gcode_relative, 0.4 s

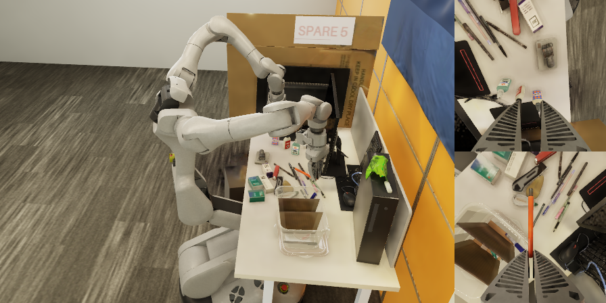R 278 -133 190, 11 -1 -99, 87 49 9, 8. L 252 319 195, 18 29 -94, -86 52 -1, 37. Base. Camera -363 -1379 1245, 17 81 -56, 98 -20 0

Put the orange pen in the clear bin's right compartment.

T1 G91 G1 X-10.2 Y-41.7 Z4.8 A-4.1 B-0.2 C4.9 S0.0
T2 G91 G1 X0.0 Y0.0 Z0.0 A0.0 B0.0 C0.0 S38.0
